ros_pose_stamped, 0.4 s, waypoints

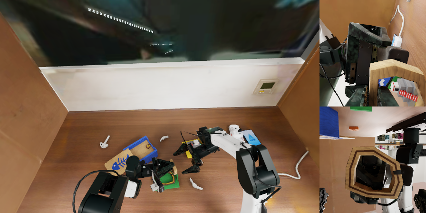R 267 -9 160, -33 89 -31, -94 -35 1, 87. L 245 35 166, 15 -99 -2, -10 0 -99, 8. Camera -49 68 882, 69 2 -72, 0 -100 -3
right_pose: {position: {x: 0.2668, y: -0.0089, z: 0.1599}, orientation: {x: -0.664, y: 0.464, z: 0.483, w: 0.333}}
right_gripper: {position: 0.0871}
left_pose: {position: {x: 0.2454, y: 0.0349, z: 0.1658}, orientation: {x: -0.091, y: 0.708, z: -0.700, w: 0.019}}
left_gripper: {position: 0.0075}

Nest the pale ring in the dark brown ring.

right_pose: {position: {x: 0.2540, y: 0.0152, z: 0.1544}, orientation: {x: -0.645, y: 0.484, z: 0.495, w: 0.325}}
right_gripper: {position: 0.0876}
left_pose: {position: {x: 0.2452, y: 0.0347, z: 0.1659}, orientation: {x: -0.091, y: 0.708, z: -0.700, w: 0.019}}
left_gripper: {position: 0.0000}
